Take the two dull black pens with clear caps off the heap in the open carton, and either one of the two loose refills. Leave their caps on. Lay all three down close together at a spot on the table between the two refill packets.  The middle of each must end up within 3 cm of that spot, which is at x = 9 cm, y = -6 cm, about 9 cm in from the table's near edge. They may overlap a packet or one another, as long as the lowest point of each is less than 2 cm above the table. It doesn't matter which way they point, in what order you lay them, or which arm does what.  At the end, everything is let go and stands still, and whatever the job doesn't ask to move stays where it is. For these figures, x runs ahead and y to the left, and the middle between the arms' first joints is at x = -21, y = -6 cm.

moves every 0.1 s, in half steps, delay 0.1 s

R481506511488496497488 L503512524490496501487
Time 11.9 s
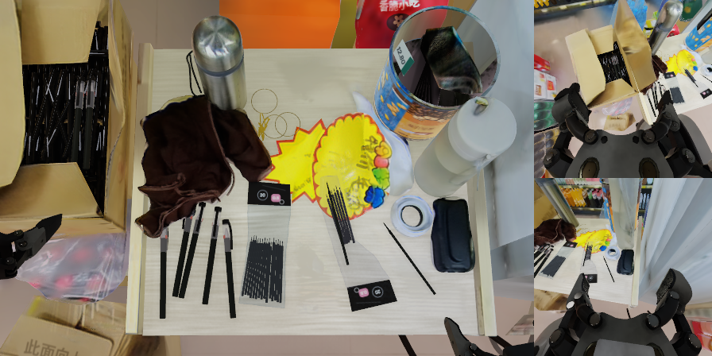C577 R575711257486529595599503514121e601642140 L431675287525557578596498471121e437662165

R463512522478494493488 L505526548480492503487
R450506531478492493476 L512526565478494505473
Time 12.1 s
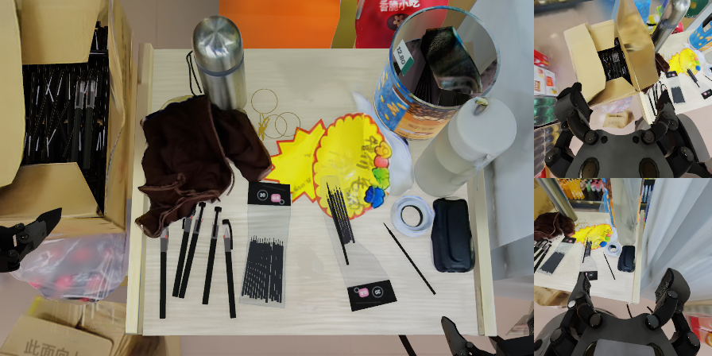C577 R573714258485536592599502515114e602643140 L431677289522562575597497474113e436663169

R448506533476492495482 L512526569476494505480
R456502530480494495489 L513520559480496505488
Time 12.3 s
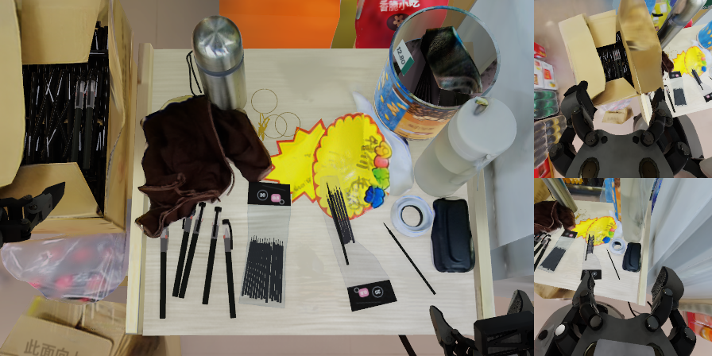C577 R568715260484545588598501517100e602645142 L431681295519569570597496478096e433665178

R456500532482494495482 L511520561482496505480e453492584
R450508531476492495483 L510526565478492505481e449484591
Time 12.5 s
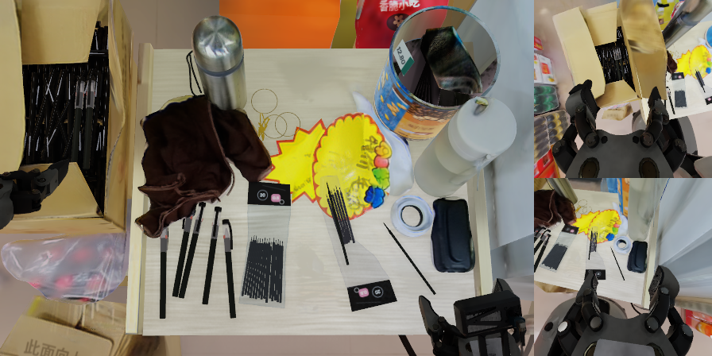C577 R563716263483553583598500520091e601648145 L432683301516574565598496480087e430665187

R456502534482492495489 L507524554478496507488
R456500536482494495482 L509526555478496505480
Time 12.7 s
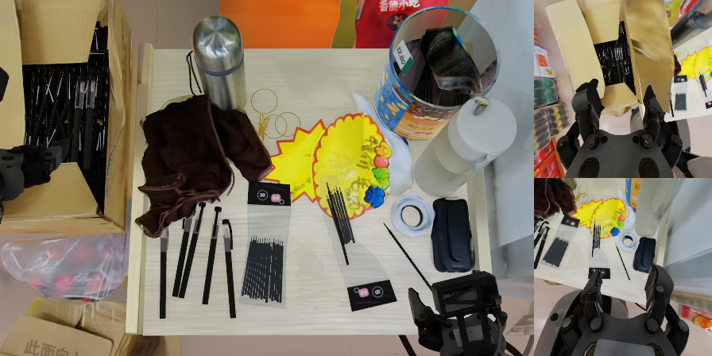C577 R559718265482560578597500523078e601653149 L433687307513580559599496483072e425664196

R452510533476494493483 L507534560476492505482
R456502534482494495490 L507526552480494505489e476470579
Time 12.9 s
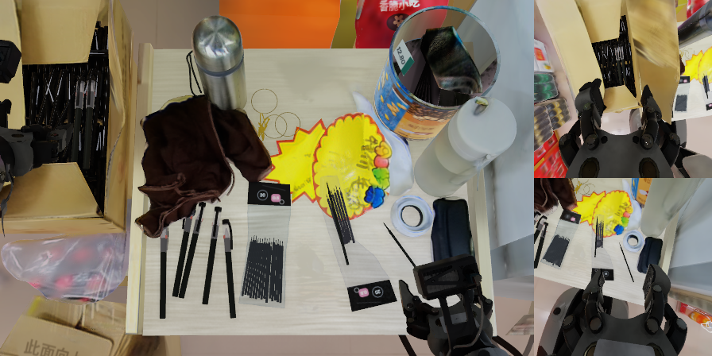C577 R555720267482568571597500525067e599657154 L433690312510585552599496486060e424663205

R458504536482494495482 L509532547482494503485e474466571
R456514534476494495483 L499546546480494507487
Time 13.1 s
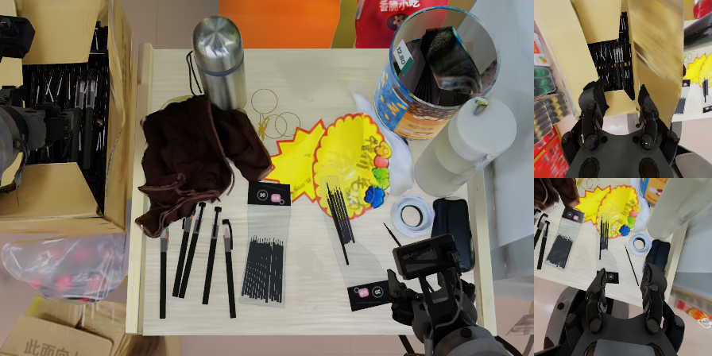C577 R550721270482573566596499527059e597662160 L435693317509589545599496489052e423660213

R456508536480494495490 L506544542482494505492
R462508534482498495488 L508546537486496501500
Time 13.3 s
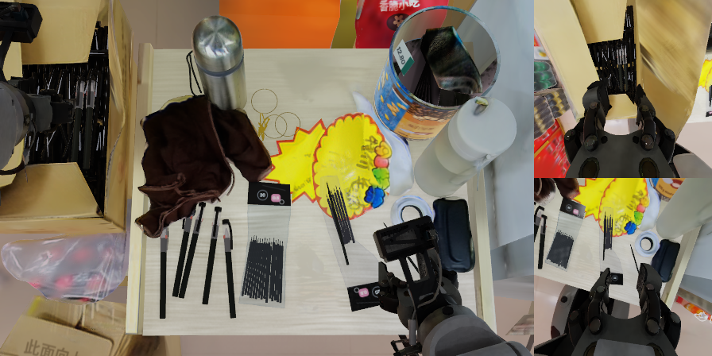C577 R546722272483580558596500529046e593667166 L434698321505592539600498492042e423658220

R460514532480504495489 L506556534488496501500e505478548
R460514534480506495493 L504562532488496501500e505474548
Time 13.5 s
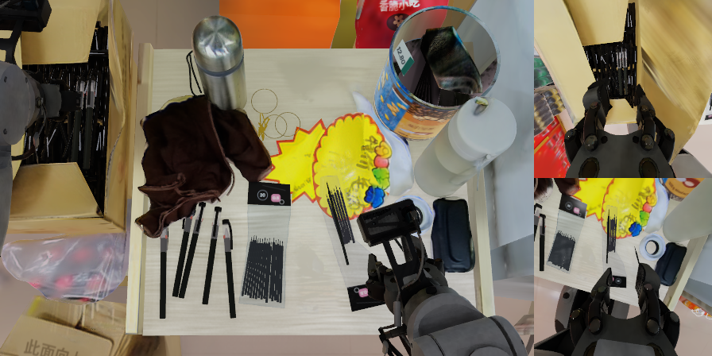C577 R543724274485584552596500529039e589670173 L435704325505594535600498494041e425656225

R471504522488504499500 L497536520492498504500
R473506523486504497489 L499530514494498502500
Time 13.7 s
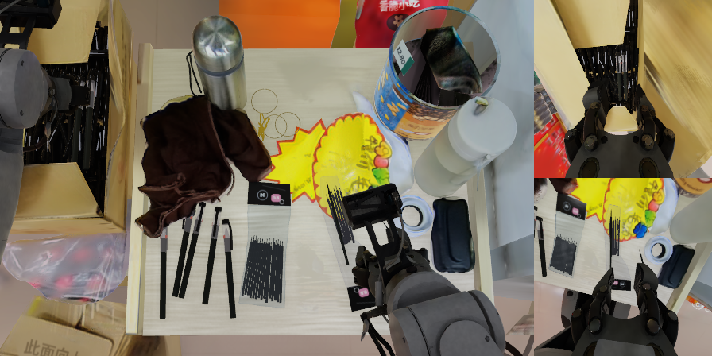C577 R539725277487588546596500527035e584672179 L435709327503595531600498495041e425654229

R473518521480504495489 L505536516494498502500
R466512528484504497493 L503540512494498502500
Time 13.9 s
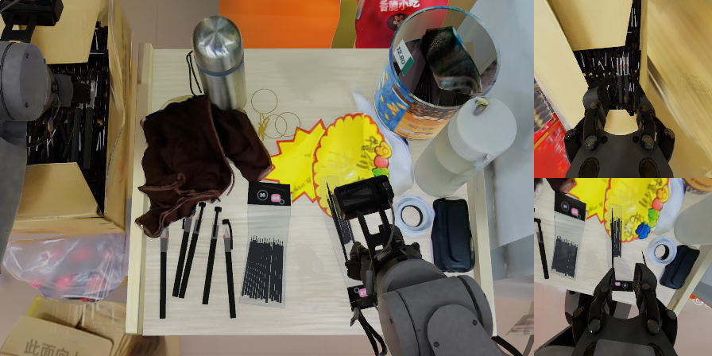C577 R537727278489591541597500526029e581674184 L434712329502596529600499496041e427653232

R475510525488504497500 L505530512496500500500
R483504513494502498500 L502516506e497488516
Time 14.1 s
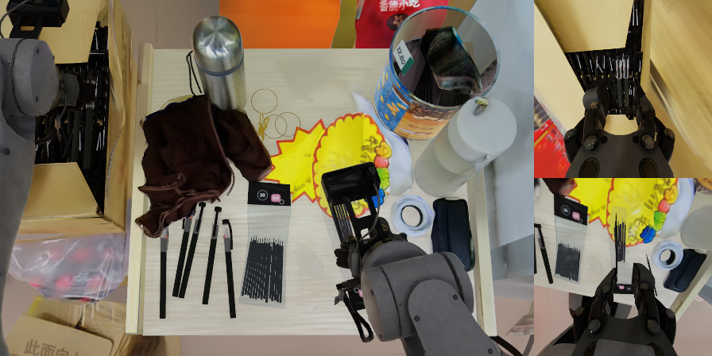C577 R534729281491593536597500525025e577674189 L435716330502596527600499497041e428652234

R487504509494502498492 L502504504e489488509
R487508509492502498492 L496498502
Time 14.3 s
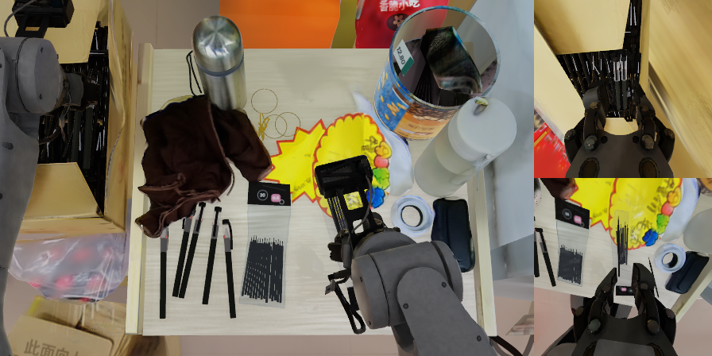C577 R533729282492594534597500524024e575675192 L435718330503596527600498496041e428651235

R487506511492502498495
R489504509492502498500
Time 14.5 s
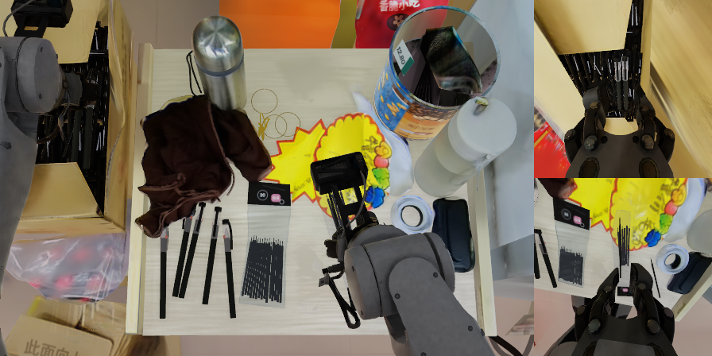C577 R532730282493595531597500523018e573675195 L435718330502596526600499496041e427651235

R489504509494502500500
R489504509496500500500
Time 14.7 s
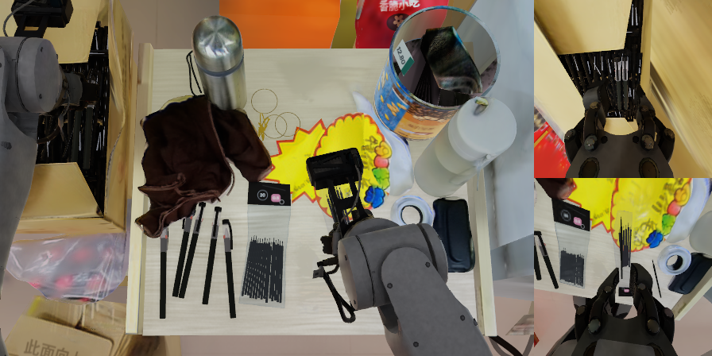C577 R531731283494596528597500523018e572674197 L435718330502596526600499496041e427651235

R492504508494502498500
R492504508 Le488490505
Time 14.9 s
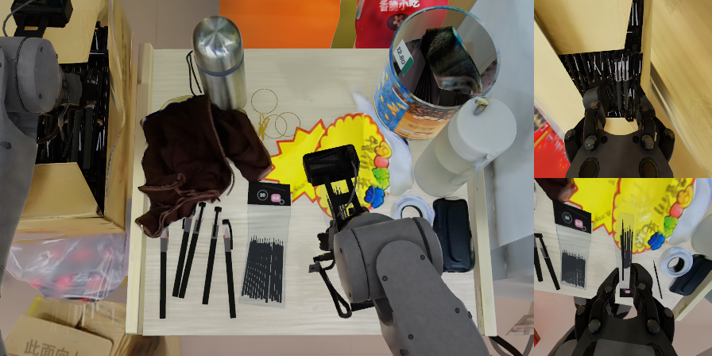C577 R530731284494596527597500523018e571674199 L435718330502596526600499497041e427651235

R494500506 Le488490505
L496498502
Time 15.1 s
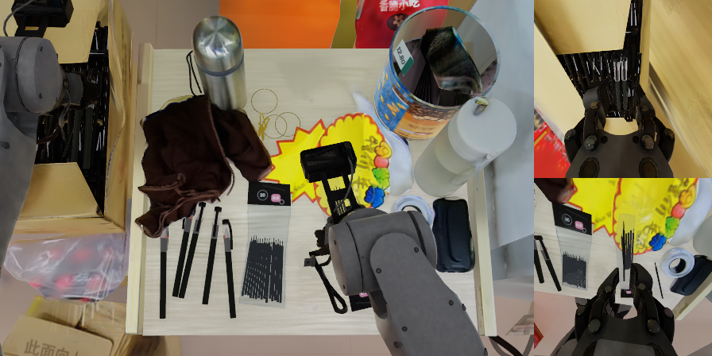C577 R529731284495597525598500522018e570674200 L435718330502596527600498497041e426650235

hold
L504502500
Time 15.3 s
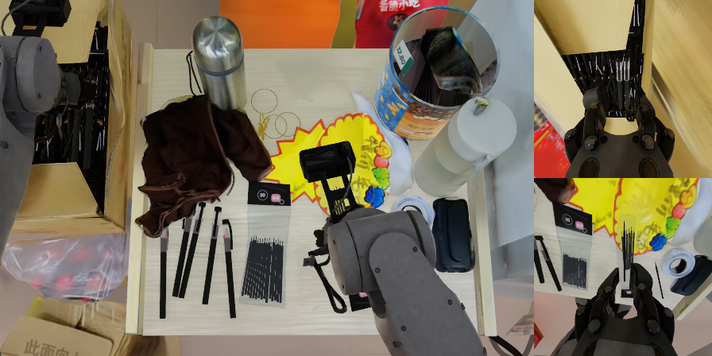C577 R529732284495597525598500522018e570674200 L434718331501596527600499497041e426650235

hold
hold
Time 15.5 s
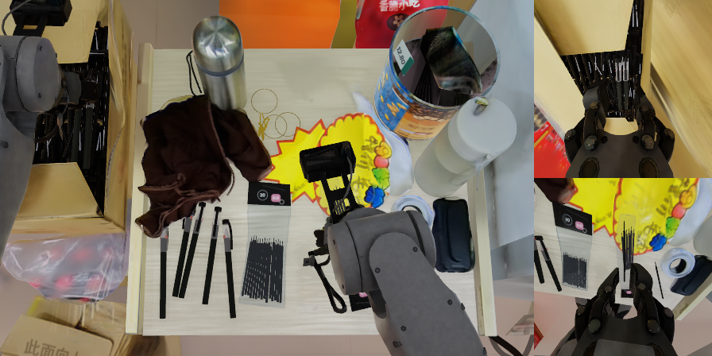C577 R529731284495597525598499522018e570674200 L435717331502596527600499496041e426650235

hold
hold
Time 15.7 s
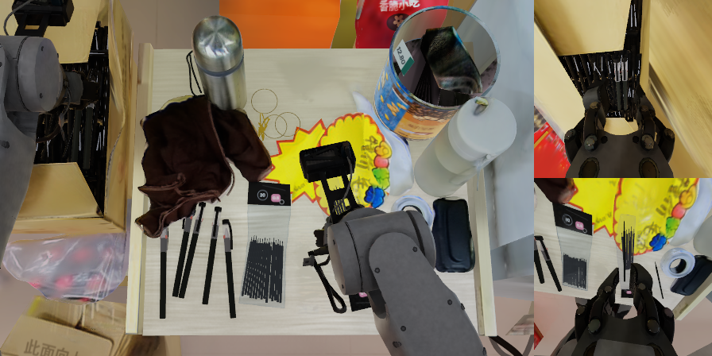C577 R529731284495597525598499522018e570674200 L435718331502596527600499496041e426650235

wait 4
R500518504 L500526504
R500536508 L498550508
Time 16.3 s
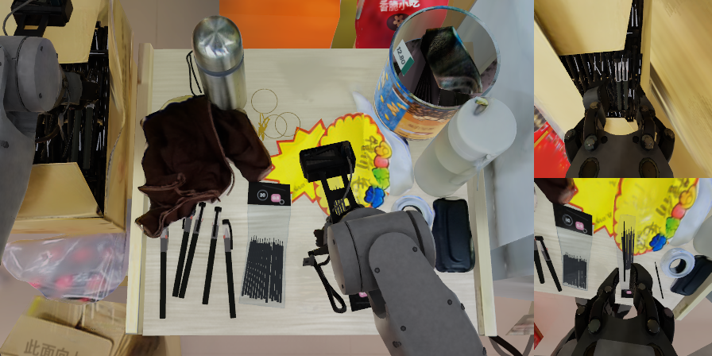C577 R529732285495596526598499522018e570674200 L435718331502596527600499497041e426650236

R500538504 L504556504
R500532504 L504546504498498500500
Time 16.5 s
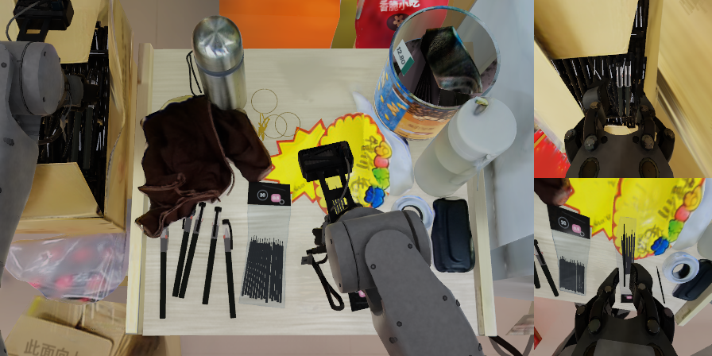C577 R529736286495596526598499522018e569674201 L434724332502596527600499497041e428650237

R498524506 L506534504
R500520504 L506528502
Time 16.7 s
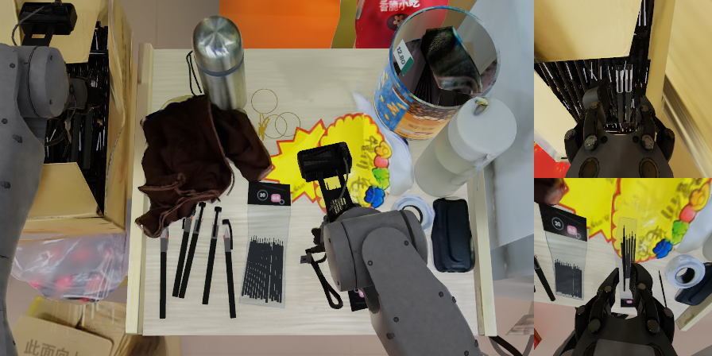C577 R529738286495596526598499522018e569674201 L434728332501596527600499498041e430649238

R500510502 L506514500
R500504500 L504504500
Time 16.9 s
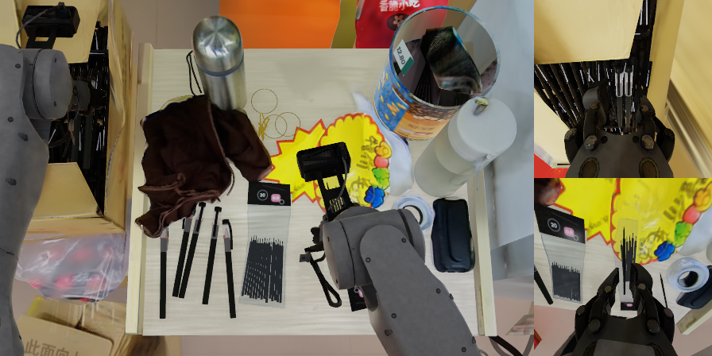C577 R529740287495597526598499522018e569674202 L434730333501596527600499498041e431649239

R500502500498500502483 L506500500500502500460
R500502500498500502483 L506500500500502500460
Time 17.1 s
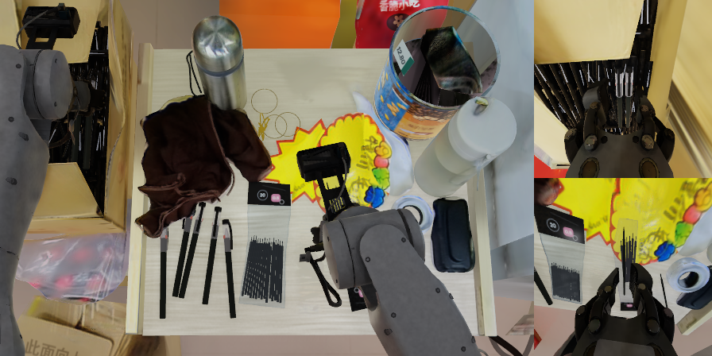C577 R529740287495597526598499522013e568674202 L434731333501596527600499498035e431649239

R502502500500500500492 L506500500500502500473
L506500500500502500474
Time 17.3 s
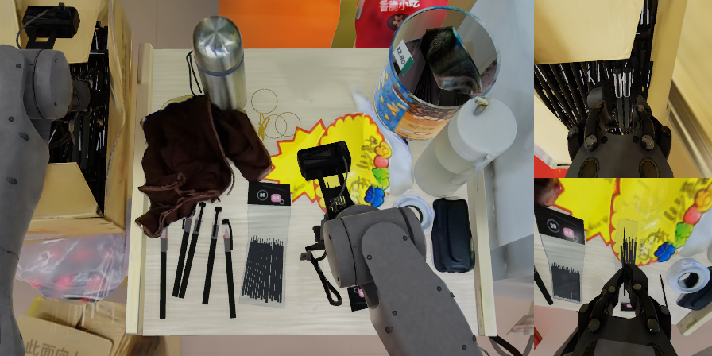C577 R529740287495597525598500522002e568674202 L434731333501596527600499498027e431649239

L506500500500502500474
L504500500500500500474
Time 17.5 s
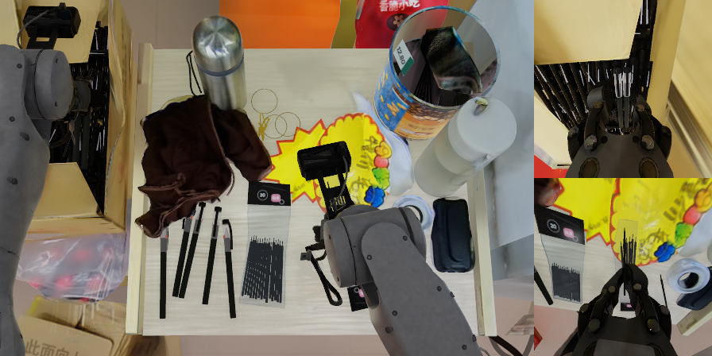C577 R529740287495597525598500522002e568674202 L434731333501596527600500498027e431649239

R496484496 L502490502508500498490
R494466494 L502480504518500499490
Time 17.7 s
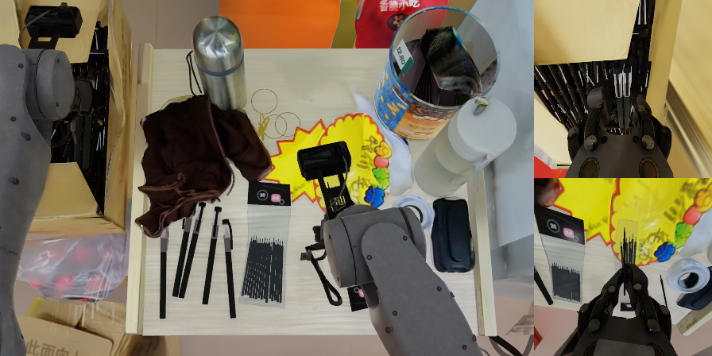C577 R529740287495597525598500522002e568674202 L435730333502596528600499497027e431650238

R492456494 L494474504528500500490
R492456494 L492472502532500500490
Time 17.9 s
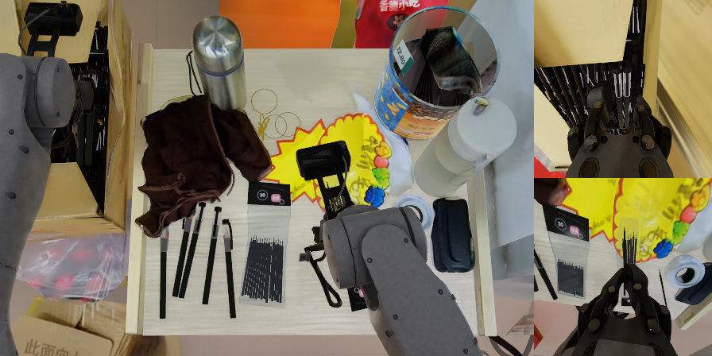C577 R528736286495597525598500522002e568674202 L436727334502593536600499497027e428652234

R494474496 L492458508518498501490
R498492498 L493452512
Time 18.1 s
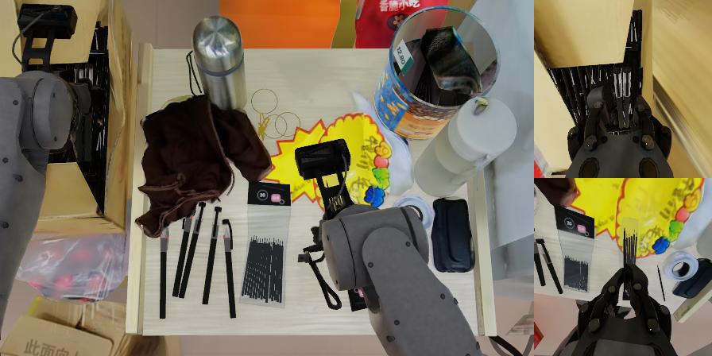C577 R528732286495597525598500522002e568674201 L435724335502590544600499497027e426654229

L495446522
L493454520
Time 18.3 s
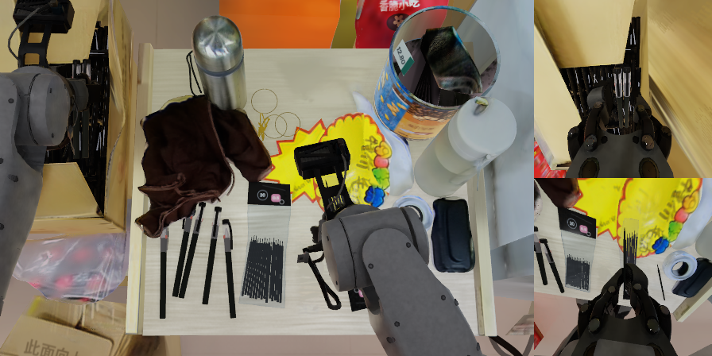C577 R527732285495597525598500522002e568674201 L436719336502589545600499497027e425654229

Re486498495 L493464516
Re484498495 L493470514
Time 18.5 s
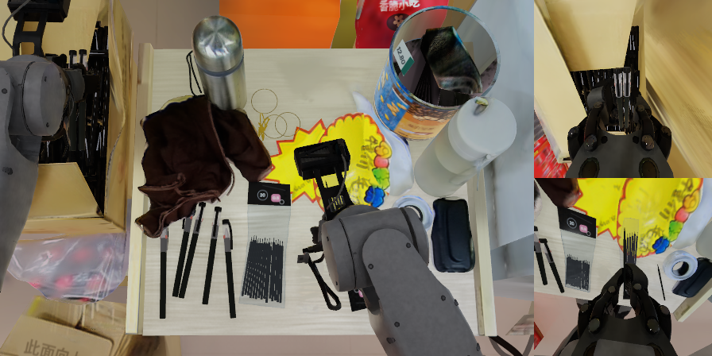C577 R528732285495597525597499522002e568674201 L436716337502589545600499497027e425653230

L493476512
L494480508
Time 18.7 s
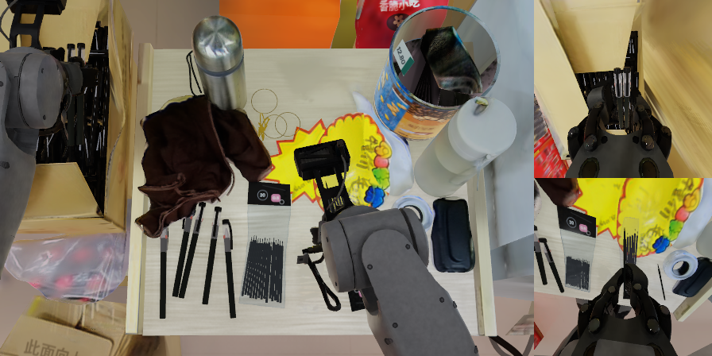C577 R527732285495597525598500522002e567674200 L436713338502589545600500497027e424652231

L494482506
L494484508
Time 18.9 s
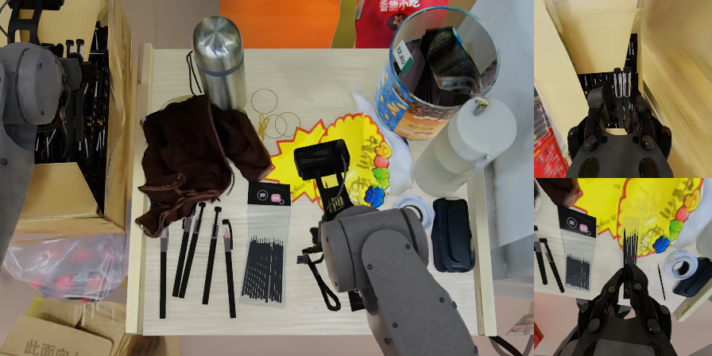C577 R527732285495597525598500522002e567674200 L436712339502589545600500497027e424652232

L494484508
L494486506
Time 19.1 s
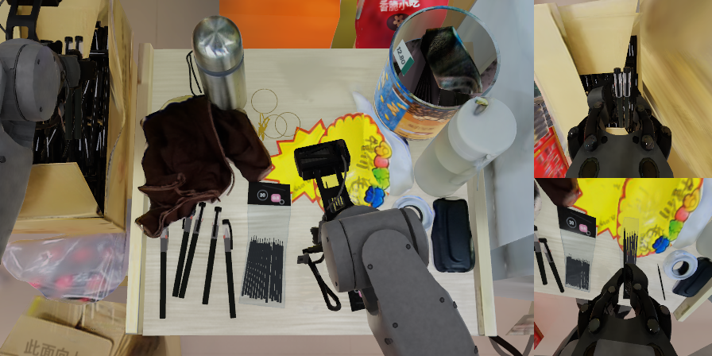C577 R528732285495597525598500522002e567674200 L436710340502589545600500497027e424651232

L492488504
Re488498497 L492490504
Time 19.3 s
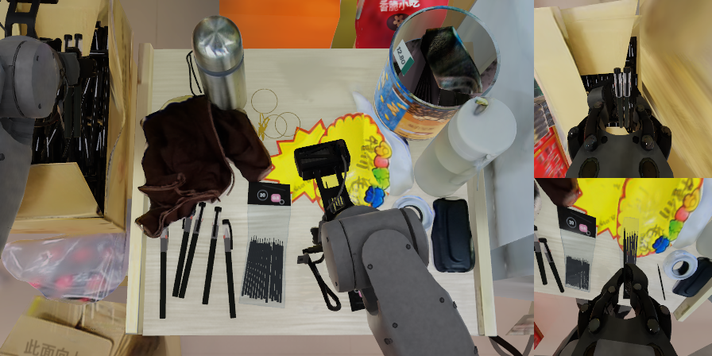C577 R528732285495597525598500522002e567674200 L436709340502589545600500497027e424651233

Re488498497 L494494504
L494496502
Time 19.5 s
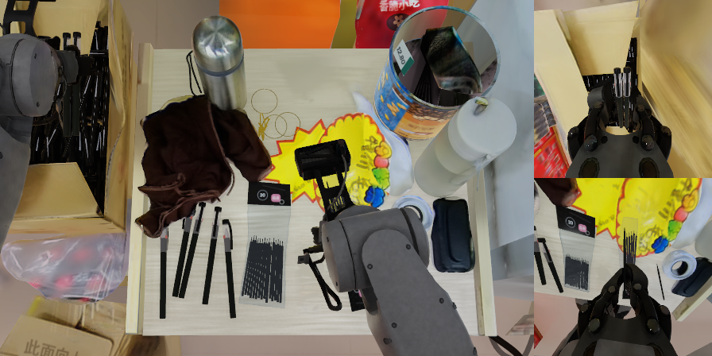C577 R528732285495597525598499522002e566674200 L435709340502589545600500497027e424651233

L494498502
L494498502
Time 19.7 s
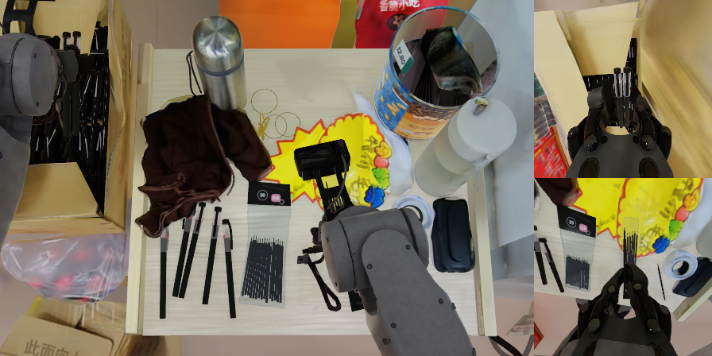C577 R528732285495597525598500522002e566674200 L435709340502589545600500497027e424651233

L494498502
L496500500
hold
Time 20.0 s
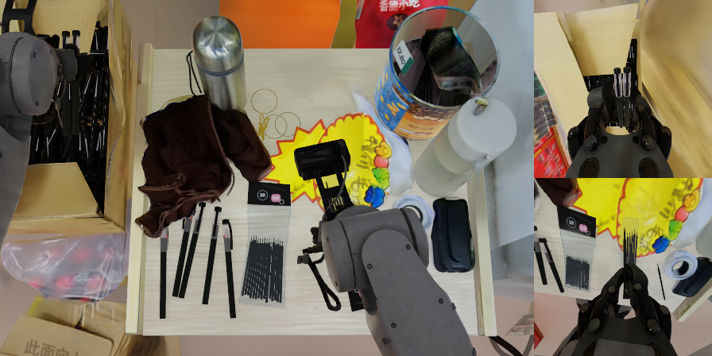C577 R528732285495597525598500522002e566674200 L435708340502589546600500497027e424651233

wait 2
R481500481497506510499 L499474488498504500490
R462502464497510522499 L497446478494508500490
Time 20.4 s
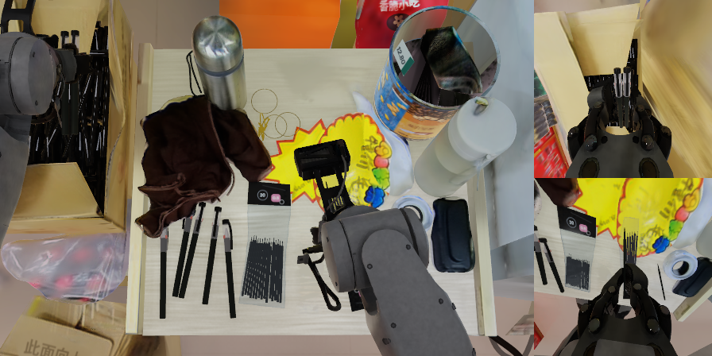C577 R527732285494597525598501521002e565674199 L435708340502589545600499497027e423650233

R453504449494512528499 L499430476496510500490
R455506445494514528499 L503430474496510500490
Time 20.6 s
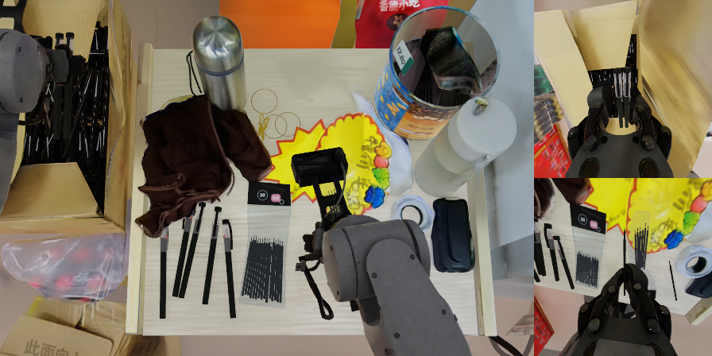C577 R523732281486596525598509518002e564674195 L434702337503591542600499494027e421649232

R460504456495512522499 L505442478496510502490
R464514458495510520499 L516450473496510502490
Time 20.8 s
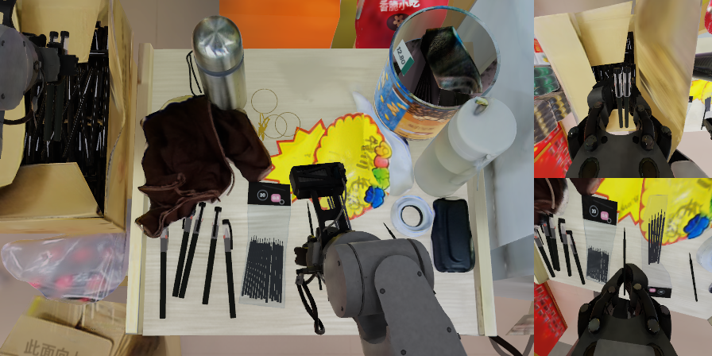C577 R518732276479595524597519513002e563673190 L435696334505591540600499491027e419648232

R464522462497510520499 L528448466496512500490e462476492
R472526462495508516499e508498472 L526456469498510498490e456470492
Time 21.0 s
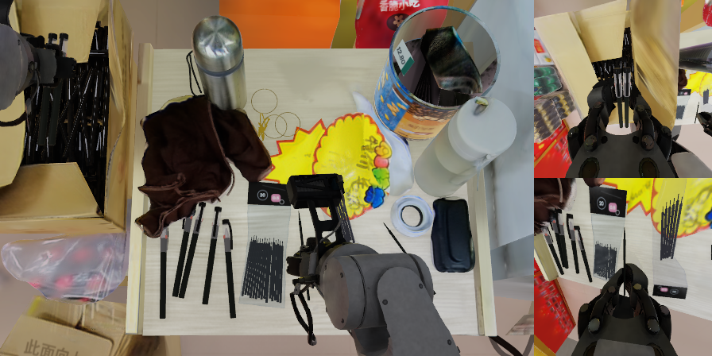C577 R515733273473593525596526509002e562673186 L437691331506592538599498488027e416647231

R483530475496502508499e515502491 L528470464498510500490
R497538488 L545476454496512500490
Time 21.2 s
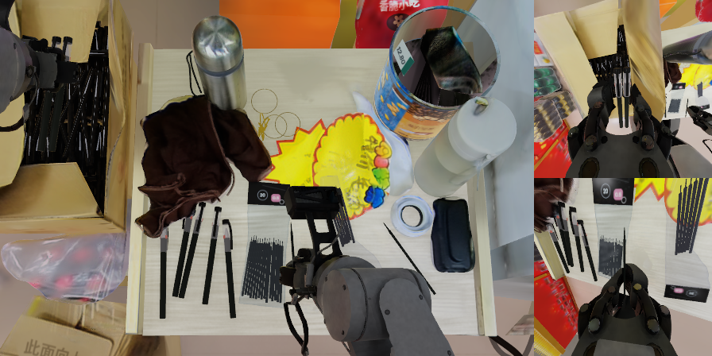C577 R512736270468592524595531506002e562672183 L439686328508592537599498485027e412644230

R498536492 L544484458496512498490
R498520496500500500514 L546490461498510498490e471480488
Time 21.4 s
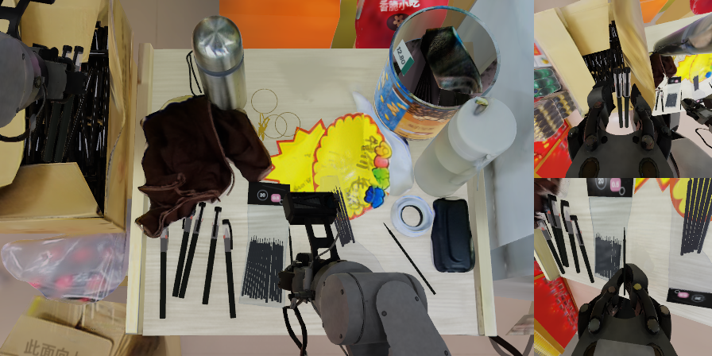C577 R511739269468592524595531507002e563673183 L444684323510593536598497481027e411644229

R500506498500500500510 L553496455498510498490e467476488
R500502498498500500506 L546496459498510500490
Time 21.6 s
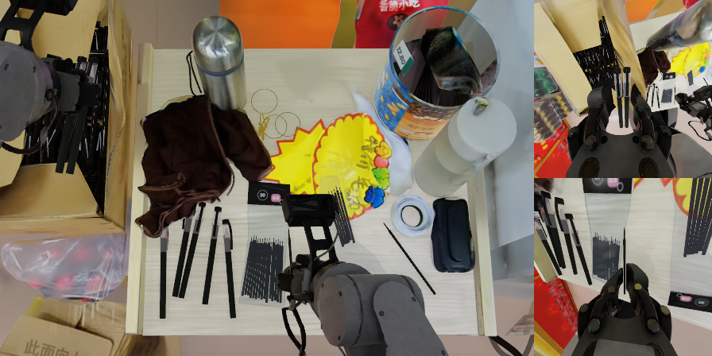C577 R511741269468592524595531507008e563673183 L448683319512593534597495478027e409642228

L550498459498510498490
L557504453498512498490
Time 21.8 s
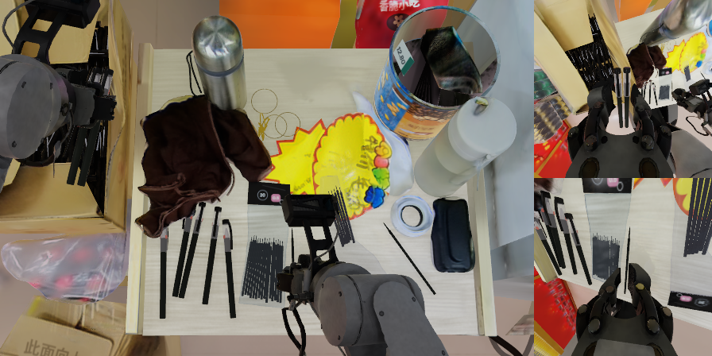C577 R511741269469592524595531507012e563673183 L453682315514593534597495475027e407641227

Re514504505 L554506457498510498490e482482497
Re514504507 L554510459498508496490e482476501
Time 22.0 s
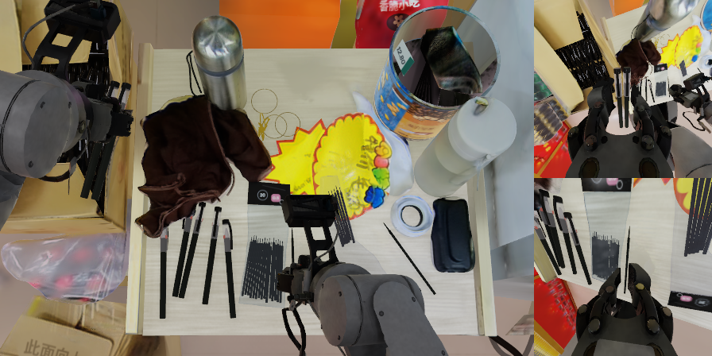C577 R511741268468592523595531506012e563673183 L459683311516593532596493472027e407641226

L552512461498510500490
L554514463498510498490
